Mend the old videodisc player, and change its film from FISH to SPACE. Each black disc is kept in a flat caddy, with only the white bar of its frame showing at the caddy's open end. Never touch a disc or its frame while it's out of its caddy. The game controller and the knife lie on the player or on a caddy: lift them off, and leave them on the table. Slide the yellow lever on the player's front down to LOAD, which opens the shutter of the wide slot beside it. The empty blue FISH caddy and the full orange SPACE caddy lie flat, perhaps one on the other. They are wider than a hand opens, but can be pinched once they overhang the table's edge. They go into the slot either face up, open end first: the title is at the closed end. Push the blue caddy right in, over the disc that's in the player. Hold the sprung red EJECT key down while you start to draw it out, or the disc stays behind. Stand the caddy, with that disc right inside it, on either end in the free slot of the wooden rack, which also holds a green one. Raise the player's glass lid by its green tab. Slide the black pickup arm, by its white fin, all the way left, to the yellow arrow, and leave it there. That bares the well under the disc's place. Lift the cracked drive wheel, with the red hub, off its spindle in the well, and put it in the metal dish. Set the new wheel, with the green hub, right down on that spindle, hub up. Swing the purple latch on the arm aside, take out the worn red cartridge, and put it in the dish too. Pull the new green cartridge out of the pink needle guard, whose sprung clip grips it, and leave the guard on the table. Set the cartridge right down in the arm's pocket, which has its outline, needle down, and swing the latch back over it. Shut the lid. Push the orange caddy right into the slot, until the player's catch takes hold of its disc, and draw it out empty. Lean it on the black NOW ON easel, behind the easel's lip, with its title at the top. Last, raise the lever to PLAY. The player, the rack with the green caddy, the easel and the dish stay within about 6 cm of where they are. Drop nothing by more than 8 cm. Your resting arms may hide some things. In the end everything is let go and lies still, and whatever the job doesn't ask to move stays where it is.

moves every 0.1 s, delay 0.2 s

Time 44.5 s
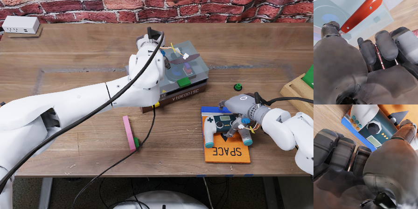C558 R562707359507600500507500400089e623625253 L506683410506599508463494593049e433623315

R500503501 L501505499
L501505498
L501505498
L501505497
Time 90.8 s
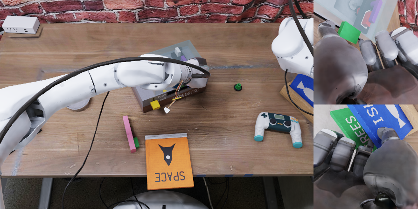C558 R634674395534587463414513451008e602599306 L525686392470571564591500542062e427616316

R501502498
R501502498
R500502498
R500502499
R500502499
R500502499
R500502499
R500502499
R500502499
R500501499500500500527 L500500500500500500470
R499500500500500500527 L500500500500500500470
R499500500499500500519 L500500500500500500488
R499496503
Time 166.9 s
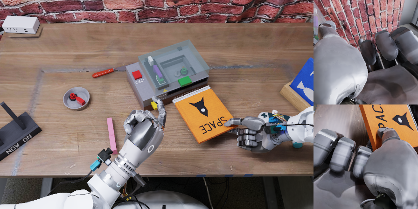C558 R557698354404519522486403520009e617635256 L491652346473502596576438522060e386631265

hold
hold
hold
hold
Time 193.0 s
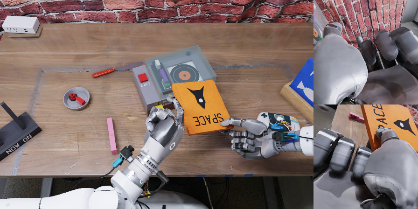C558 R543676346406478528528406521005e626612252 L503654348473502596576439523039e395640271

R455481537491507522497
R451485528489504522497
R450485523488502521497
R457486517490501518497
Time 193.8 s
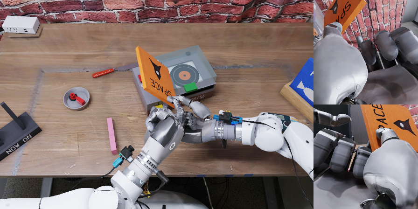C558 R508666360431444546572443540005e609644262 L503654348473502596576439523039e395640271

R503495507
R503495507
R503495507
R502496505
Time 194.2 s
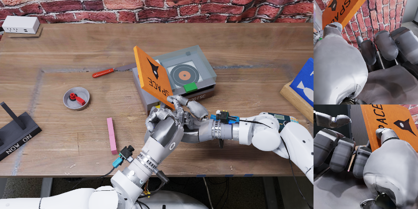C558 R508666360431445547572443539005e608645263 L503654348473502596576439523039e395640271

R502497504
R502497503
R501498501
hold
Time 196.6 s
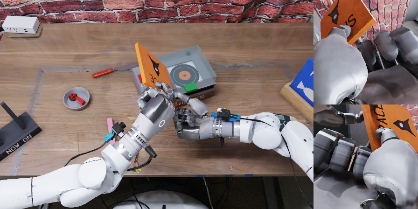C558 R509665361432444547573443538005e608644263 L499652362478504598576438519008e392634275

L500500499500501500495
hold
hold
hold
hold
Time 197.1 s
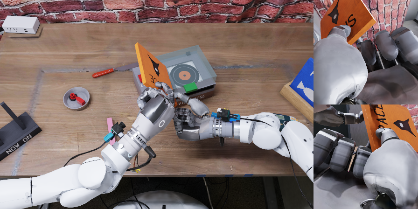C558 R509665361432444547573443538005e608644263 L499652362479504598576438519008e392634275

R500500501500500500540
R500500501500500500540
R500500501500500500529
R499500500500500500507
hold
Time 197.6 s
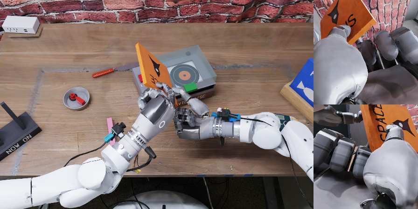C558 R509665362432444547573443538041e608644263 L500652361479504598576438519008e392634275

hold
R509508493
R518515487
R529521484500500498500 L496499509497494496495
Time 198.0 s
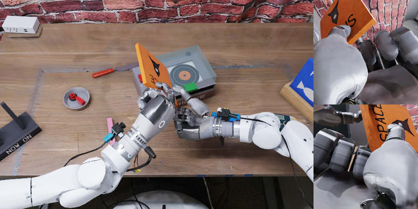C558 R510665361432444547573443538043e609644262 L500652361479504598576438519008e392634275

R533520484500500497500 L491497518495489492495
R539514486500501491500 L487494526492484487495
R543509487500501486500 L481495532489480485495
R544503487501500484500 L477494532488479483495
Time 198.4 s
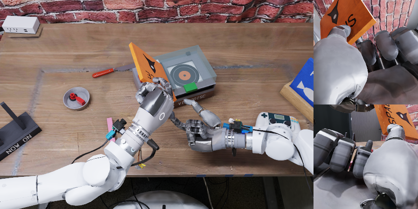C558 R522674354428449547569439539043e614639257 L496652368466514593566433534008e396637278

R542503486501500484500 L474493531488480482495
R538503488501500485500 L470494530488481482495
R533502489501500487500e513475485 L467494528487482482495
R518500494501500493500e504494488 L463496525487482481495
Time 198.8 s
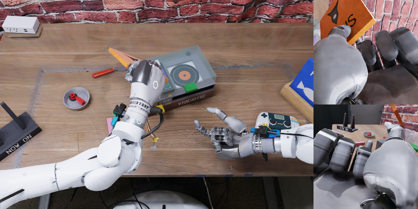C558 R539676349418466547553424538043e623626251 L485652380448542574535431563008e403641284

R506498498 L461496524487482480495e507502506
R501497500 L456498520487483480495e502500502
L451498517487484479495
Re496511496 L445499512487484479495
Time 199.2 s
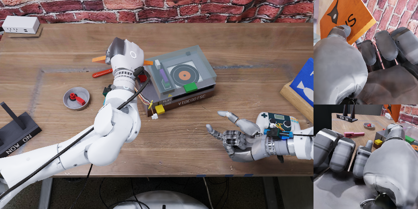C558 R544676347416471547548421538043e625623248 L470654389448570549499443582008e405640287

Re495513495 L442499509487484480495
R501499501 L439498503488484480495
R501499502 L436497498488484481495
L435499491489486483495
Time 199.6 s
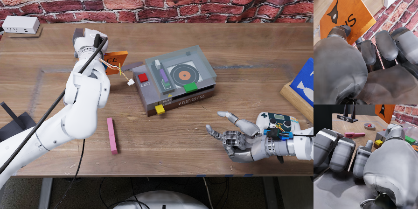C558 R544676347416471546549421538043e624625247 L448657392465591521467467589008e399635285

L436498488490487484495
Re496510497 L437499483490487486495
Re496510497 L437498481491488488495
L437499478492489490495
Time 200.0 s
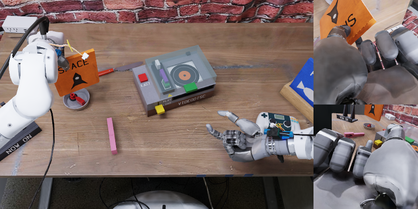C558 R544676347416471546548421538043e624626247 L424659387486599498447494584008e389627277

L437500476492490491495e479474467
L439502474492491492495e483476466
L438502473493492494495
L441506470494493494495
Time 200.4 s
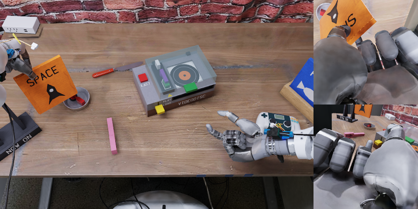C558 R544676347416471547549421537043e623627246 L401661377502599484437514576008e382619266

L440507469494494495495
L442511469494494496495
L443514469495495495495
L454516472496496496495
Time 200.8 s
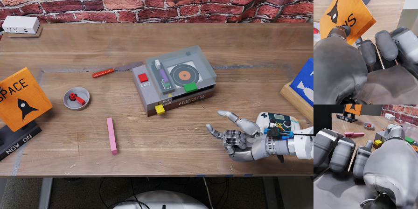C558 R544676347416471547548421537043e623628246 L379664365510596475433525570008e379616255

L461514477497496497495
Re498505498 L479508488
Re498505499 L492503495
hold
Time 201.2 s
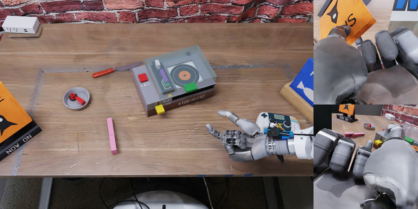C558 R544676347416471546548421538043e623628246 L364669357515594471431531565008e379619249

hold
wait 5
L500509500
L499517501501501501495
L499522501
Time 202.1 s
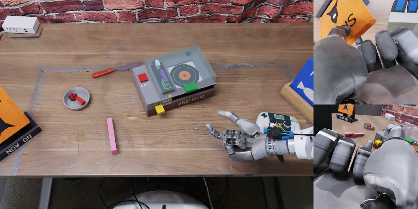C558 R544676347416471547548421537043e622629246 L364670357515595471431531566008e379620248

L499523500499500499495
L498518501
L498513501498500499495
L499510502
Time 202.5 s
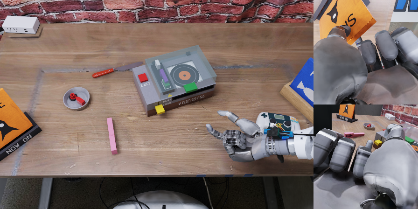C558 R544676347416471547548421537043e622629246 L363678357515595471432531566008e380622248

L498509502499500499495
L499505501
L499502500
hold
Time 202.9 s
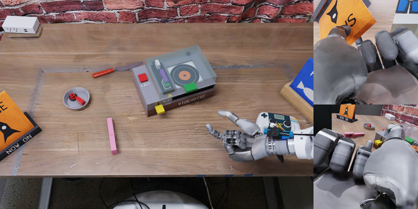C558 R544676347416471547548421537043e622629246 L363681358516594470432533566008e380622250

hold
L500501500500500500531
L500501500500500500531
L500501500500500500521
hold
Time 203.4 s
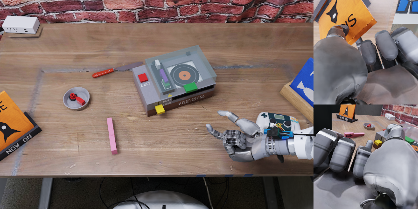C558 R544676347416471547548421537043e622629246 L363681358516594470432533566032e380622250

L497488503
L495477506
L503467516502504501500
L514465524504508502500
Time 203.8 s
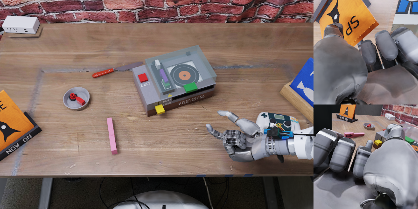C558 R544676347416471547548421537043e622629246 L362678359516594469432533566034e379620251

L534475529506515504500
L549485532507519506500
L560497528506522507500
L562501524506523508500e505513511
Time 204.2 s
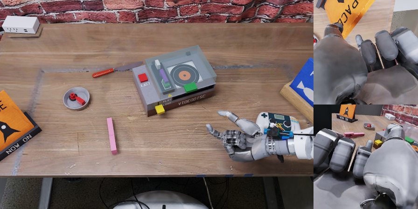C558 R544676347416471547548421537043e622629246 L374667369507596475444525579034e379618256

L564507518506523508500e507518509
L567510516506523508500
L567511512506524509500
L568513507506524510500
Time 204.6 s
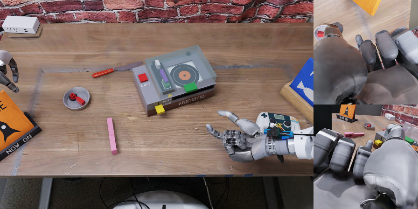C558 R544676347416471547548421537043e622629246 L398669378488598484469511594034e381621260

L568514502506524510500
L569515500506525510500
L568514497507526510500
L568514494507525511500
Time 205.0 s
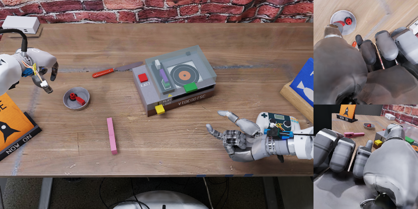C558 R544676347416471547548421537043e622629246 L423674380471596501501500600034e383625263

L568514490507525511500
L570515488507526511500
L567515486508525511500
L567514484508525511500
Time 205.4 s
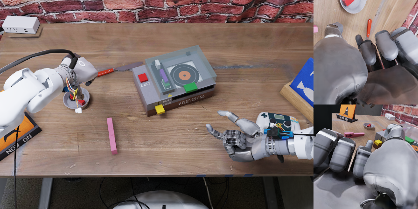C558 R544676347416471547548421537043e622629246 L448679377459588524536492593034e387630267

L567515482508525511500
L567516482508525511500
L566518482509525512500
L565519482509525512500
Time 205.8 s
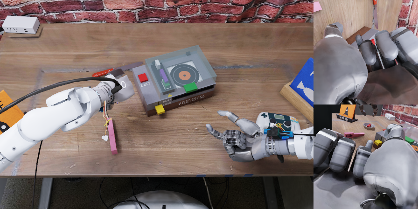C558 R544676347416471547548421537043e622629246 L473685371458576549567490574034e393637273

L563525484509525512500
L560529488509524513500
L548531494507519512500
L538529500506515509500
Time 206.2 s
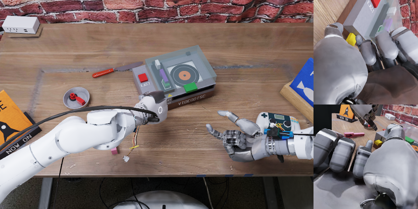C558 R544676347416471547548421537043e622629246 L497694366466560573589495546034e402643279

L518518502503508505500
L506508499500503502500
hold
L501498501
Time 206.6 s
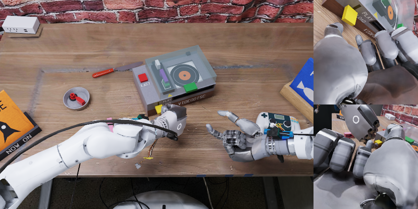C558 R544676347416471547548421537043e622629246 L507701365472553580594501533034e409647283

hold
hold
L498502509501500499515
L495505517501500499515
L492508521500499500508
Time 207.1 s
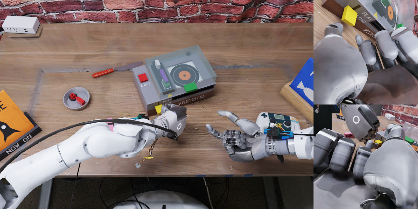C558 R544676347416471547548421537043e622629246 L507701366473553580595500532041e409646284

L493508520
L495507515
L495506511
L498503506
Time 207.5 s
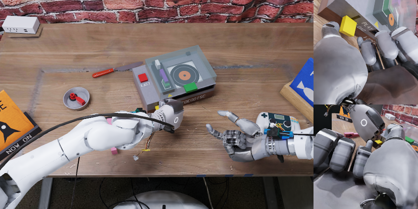C558 R544676347416471547548421537043e622629246 L505704374472553580594500533048e410646285

L499501503
hold
hold
hold
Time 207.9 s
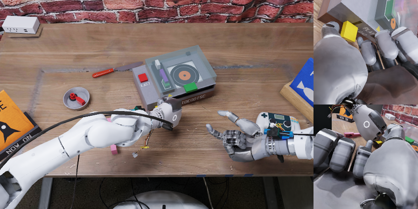C558 R544676347416471547548421537043e622629246 L504705375472553580594500533048e410646286

L500500500501500500466
L500500500501500500466
L501500499500500499488
L502498499500500499494
L501498499500500499494
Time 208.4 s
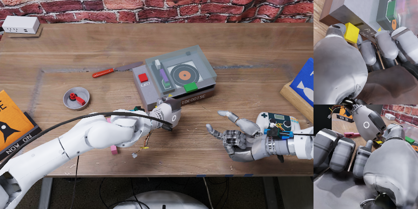C558 R544676347416471547548421537043e622629246 L504706375471553580594500534024e410646286

L502498499500500499494
L502493499500500499504
L502488499
L502487499
L502489499
L502490499
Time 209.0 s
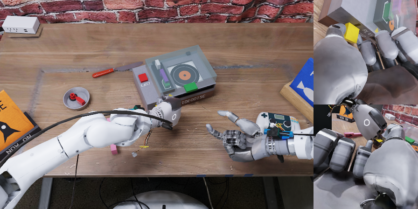C558 R544676347416471547548421537043e622629246 L504703375471553580594500534024e410645286

L502491499
L502494499
L502496499
L502496499
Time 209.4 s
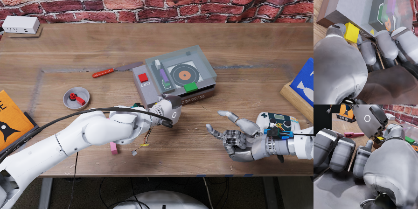C558 R544676347416471547548421537043e622629246 L504701375471553580594500534024e409644286

L502496499
L502496499
L502496499
L502496499
L502496499
L502496499
L502496499
L502496499
L502496499
L502496499
L501497500500501500529
L500499500500501500529
L499499501500500500517
L498500501
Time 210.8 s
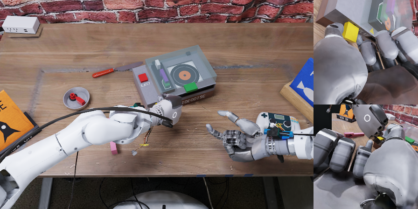C558 R544676347416471547548421537043e622629246 L504700375472553580594499533046e409644286

L502493490
L507486479
L504478471
L496473470
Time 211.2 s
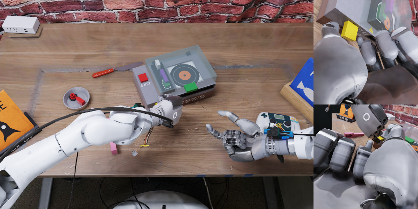C558 R544676347416471547548421537043e622629246 L505698371471553580594500534048e408644285

L484469472
L478466473
L476469476
L479471479
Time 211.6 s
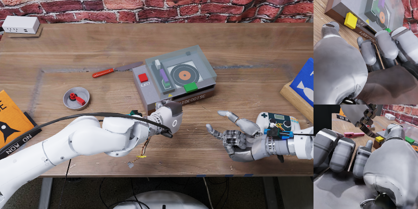C558 R544676347416471547548421537043e622629246 L500687359472554579594500534048e401641281

L488482488
L495492497
hold
hold
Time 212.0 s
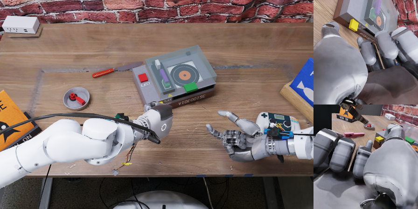C558 R544676347416471547548421537043e622629246 L495680354472553580594499533048e394636277

hold
hold
hold
hold
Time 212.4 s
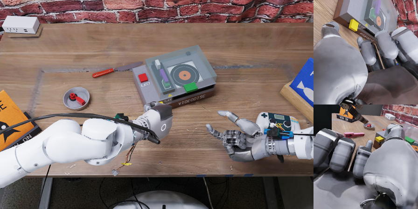C558 R544676347416471547548421537043e622629246 L495680354472553580594500533048e394636277

hold
hold
hold
hold
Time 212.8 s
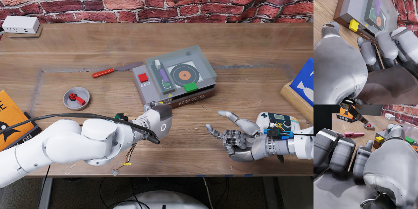C558 R544676347416471547548421537043e622629246 L495680354472553580594500534048e394635277

hold
hold
hold
hold
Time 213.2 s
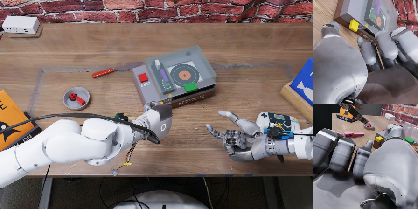C558 R544676347416471547548421537043e622629246 L495680354472553580594500534048e394635277

done
